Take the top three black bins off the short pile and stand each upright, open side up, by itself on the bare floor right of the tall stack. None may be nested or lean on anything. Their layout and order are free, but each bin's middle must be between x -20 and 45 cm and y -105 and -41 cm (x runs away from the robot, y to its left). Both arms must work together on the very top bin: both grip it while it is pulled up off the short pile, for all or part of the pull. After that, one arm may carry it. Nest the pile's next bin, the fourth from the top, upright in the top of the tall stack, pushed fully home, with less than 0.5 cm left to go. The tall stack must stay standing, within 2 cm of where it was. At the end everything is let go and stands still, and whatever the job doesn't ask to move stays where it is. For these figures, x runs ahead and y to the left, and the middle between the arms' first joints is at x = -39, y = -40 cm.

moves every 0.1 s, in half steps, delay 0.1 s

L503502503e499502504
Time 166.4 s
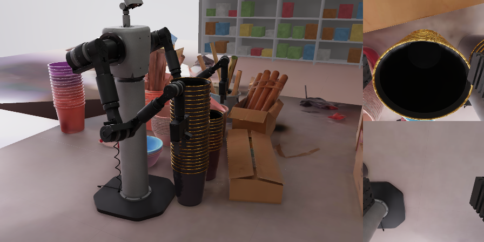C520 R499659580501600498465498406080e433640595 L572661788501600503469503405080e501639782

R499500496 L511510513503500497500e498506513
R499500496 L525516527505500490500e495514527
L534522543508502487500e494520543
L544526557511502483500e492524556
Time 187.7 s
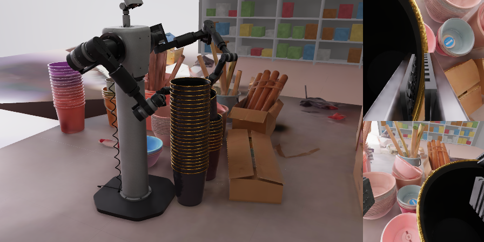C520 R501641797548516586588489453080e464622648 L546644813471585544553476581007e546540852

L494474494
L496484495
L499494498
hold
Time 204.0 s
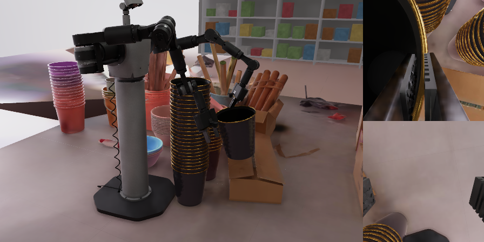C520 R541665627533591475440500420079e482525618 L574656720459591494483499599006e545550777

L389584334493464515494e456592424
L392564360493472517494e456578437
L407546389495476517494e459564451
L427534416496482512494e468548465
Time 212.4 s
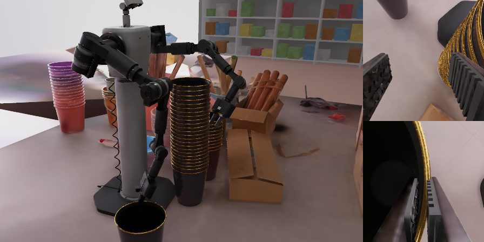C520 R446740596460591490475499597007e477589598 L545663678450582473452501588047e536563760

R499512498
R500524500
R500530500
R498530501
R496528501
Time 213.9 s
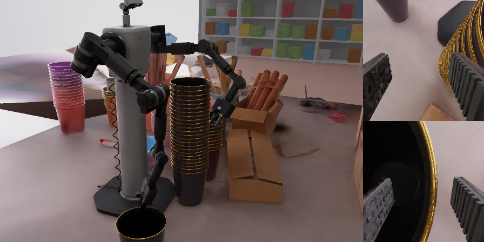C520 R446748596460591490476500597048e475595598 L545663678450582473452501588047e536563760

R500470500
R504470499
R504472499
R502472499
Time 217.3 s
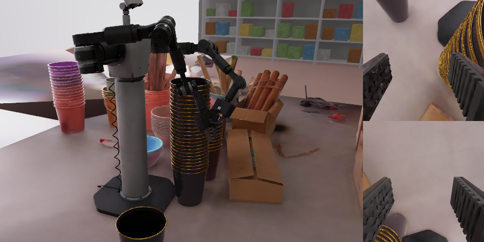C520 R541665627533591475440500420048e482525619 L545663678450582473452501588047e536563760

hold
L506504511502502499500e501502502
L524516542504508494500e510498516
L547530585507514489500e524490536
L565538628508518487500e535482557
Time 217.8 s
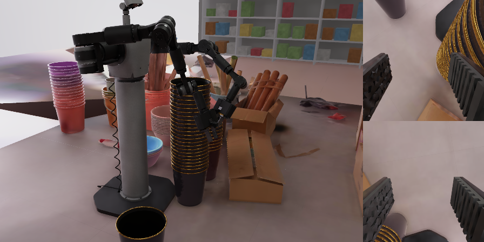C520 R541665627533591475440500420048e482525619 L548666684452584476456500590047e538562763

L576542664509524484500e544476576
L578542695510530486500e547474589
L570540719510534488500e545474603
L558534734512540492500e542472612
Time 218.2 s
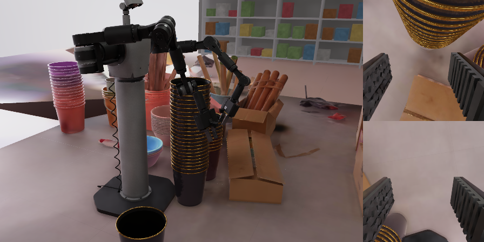C520 R541665627533591475440500420048e482525619 L563676721459591493478498597047e546559778

L543526744511544496500e537474621
L524522738506546500500e528474626
L503514728504548505500e521476629
L488510708501546508500e510480624
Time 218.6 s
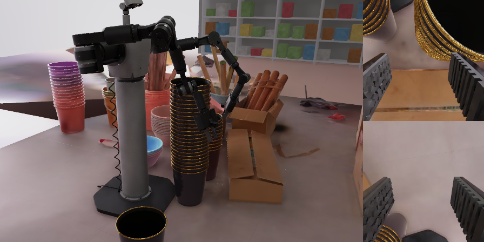C520 R541665627533591475440500420048e482525619 L570683777463592516520491598047e553553805

L476508683497544510500e503484616
L469506656495542510500e497488605
L467504627495538510500e493492592
L467504599495530510500e491496575
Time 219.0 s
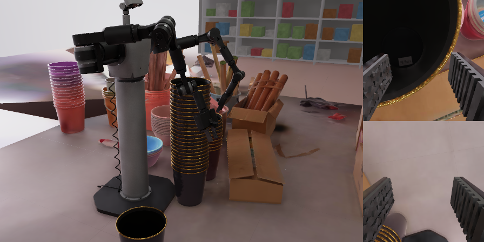C520 R541665627533591475440500420048e482525619 L565684809464590525549495587047e554550825

L474502569494522508500e492496556
L486502537497512503500e494498532
L494500513e498500513
hold
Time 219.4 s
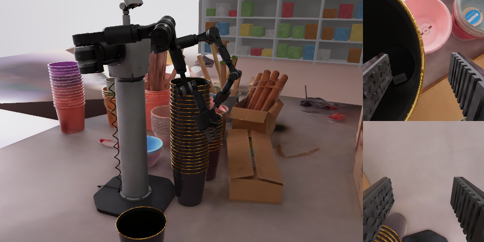C520 R541665627533591475440500420048e482525619 L561685821464589528561500579047e553549835

hold
hold
hold
L501512502500500500484
L499524503500500500484
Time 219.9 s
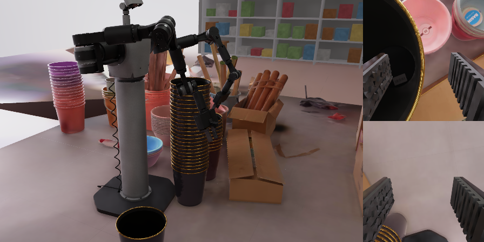C520 R541665627533591475440500420048e482525619 L561685822464589528561500579042e553550836

L495528504500500500495
L495526504
L497522503
L496520501
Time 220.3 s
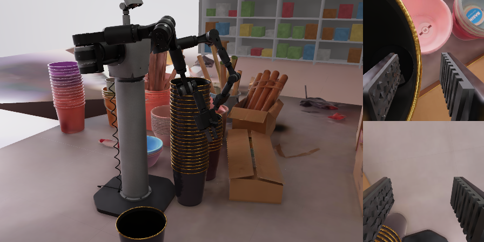C520 R541665627533591475440500420048e482525619 L560690823464589528561500579032e553553835

L498518501
L498518501
L497516503
L497514503
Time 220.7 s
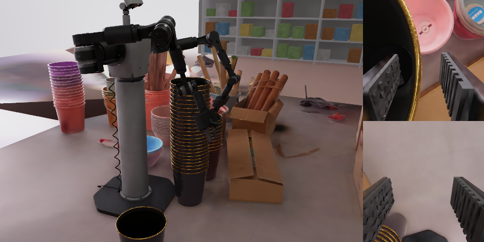C520 R541665627533591475440500420048e482525619 L560694823464589528561500579032e553556835

L498508501
L500502500501500502467
L500500500501500502467
L500502500500500500484
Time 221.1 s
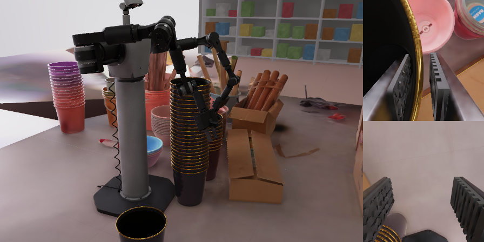C520 R541665627533591475440500420048e482525619 L560695823464589528561500580011e553558834

L500502500498502501493
L500500500500502500494
L500500500500500500494
L502488499
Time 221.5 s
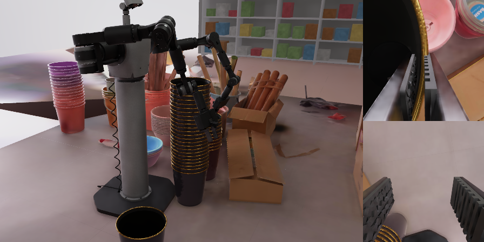C520 R541665627533591475440500420048e482525619 L560695822464589528561500579007e553557834

L506476500
L508472497
L508474497
L506486498
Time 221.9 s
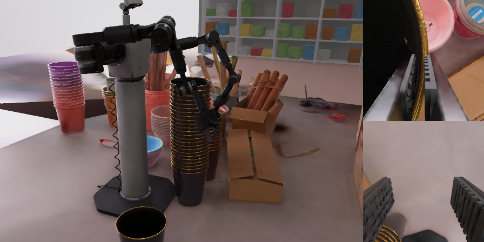C520 R541665627533591475440500420048e482525619 L561691822464589528561500579007e553555835

L501496497
hold
hold
hold
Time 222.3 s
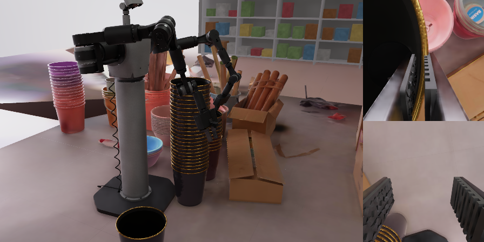C520 R541665627533591475440500420048e482525619 L561690822464589528561500579007e553551834

hold
L506482498e502486493
L516434492504500505494e501450474
L530370483509500507494e499406449
L542314474509498507494e486362433
L540270469506492506494e469332424
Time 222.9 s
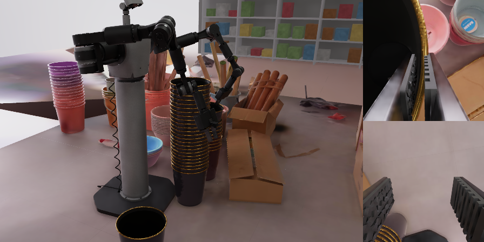C520 R541665627533591475440500420048e482525619 L564671821458585531560501580007e552540828

L532254470505488502494e446324426
L519248470503486501494e427328433
L506276470497484497494e419352446
L497320473494484494494e424382459
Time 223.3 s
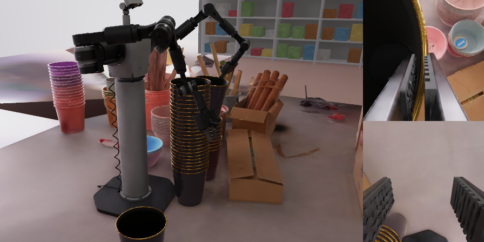C520 R541665627533591475440500420048e482525619 L567622814451583527552502586006e542508815

L496386484494490496494e447428477
L502454495e478472493
L502490499
hold
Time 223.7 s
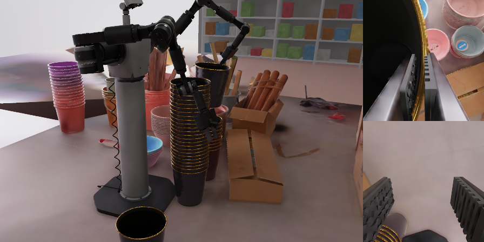C520 R541665627533591475440500420048e482525619 L566602811451584522547504588006e532493810

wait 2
L502504495502500499494e502502493
L513512483505496496494e507510483
L527526463506490492494e513522472
L539540442508486487494e519534457
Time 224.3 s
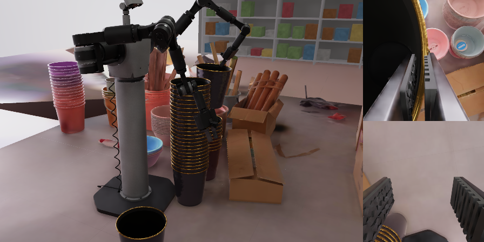C520 R541665627533591475440500420048e482525619 L569604807452585522542500591007e534497806

L545556424509484484494e522546443
L547570405509482484494e524560432
L543582383508478482494e525572423
L534594364507476483494e522580420
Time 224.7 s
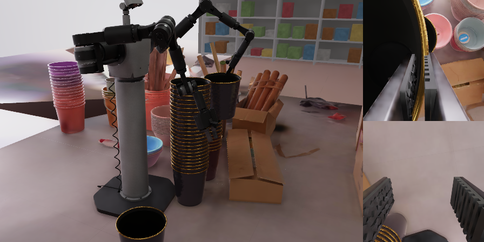C520 R541665627533591475440500420048e482525619 L579618787461590520526490596007e538508793

L522606348503474484494e519592417
L506614332500472487494e512600415
L487618322499472490494e504606416
L466622310494472494494e496610417
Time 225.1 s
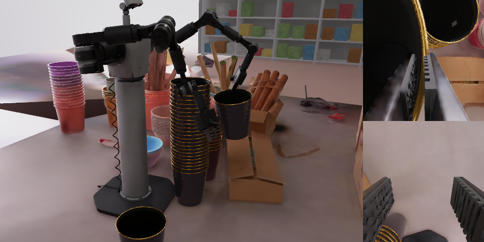C520 R541665627533591475440500420048e482525619 L583640752468594512502487599007e540527777

L443618312491470499494e488608424
L424610317491470503494e479606429
L411596324489472506494e473598437
L402582333488472508494e469590443
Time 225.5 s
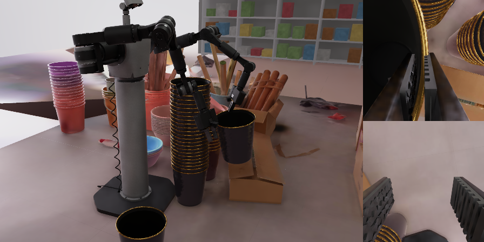C520 R541665627533591475440500420048e482525619 L572660717466594499480494598007e538546763

L401568355490474512494e468580452
L407552376490476514494e469570460
L417540400491482512494e472556470
L437528431495486510494e480540480
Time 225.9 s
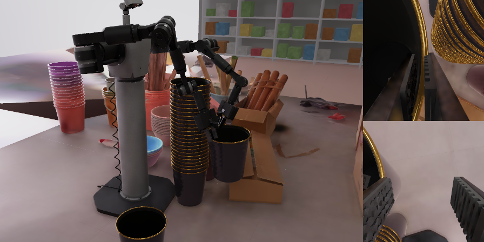C520 R541665627533591475440500420048e482525619 L553672687461591484461499592007e532561754

L462516458496492506494e487524488
L486506484e494508496
L497500497
hold
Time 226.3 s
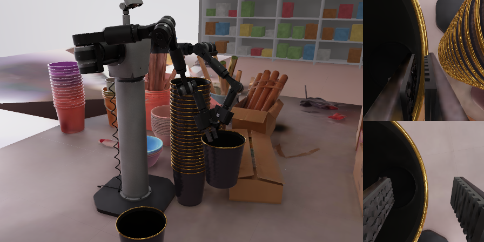C520 R541665627533591475440500420048e482526619 L546675679459589480456499590007e530566751

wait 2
R501524497e507520502
R499568496500494500500e515554501
R492580496500492500500e517562500
R490544497e508534499
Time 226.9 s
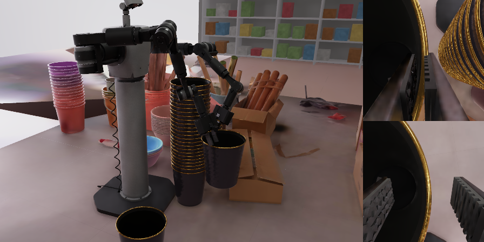C520 R542673627535591476442500418048e484529619 L546675679459589480456499590007e530566751

R495512498
hold
hold
hold
R500500500500500500460
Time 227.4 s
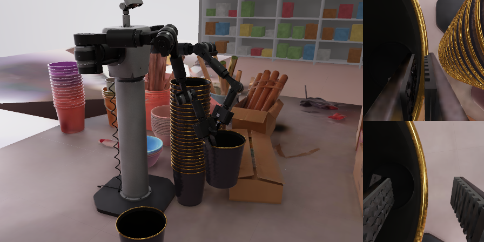C520 R541676627534591476443500418048e485533619 L546675679459589480456499590007e530566751

R500500500500500500460
R500500500500500500469
R500500500500500500488
R500500500500500500494
